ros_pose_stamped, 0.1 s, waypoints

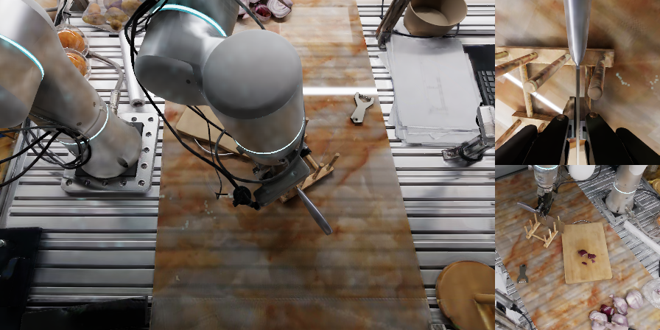R 439 -79 72, 18 11 -98, -82 -54 -21, 3. Camera 360 -315 723, -1 36 -93, 100 1 -1
pose: {position: {x: 0.4386, y: -0.0794, z: 0.0720}, orientation: {x: -0.874, y: 0.474, z: -0.054, w: 0.090}}
gripper: {position: 0.0033}

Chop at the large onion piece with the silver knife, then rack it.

pose: {position: {x: 0.4366, y: -0.0774, z: 0.0720}, orientation: {x: -0.874, y: 0.474, z: -0.053, w: 0.090}}
gripper: {position: 0.0284}
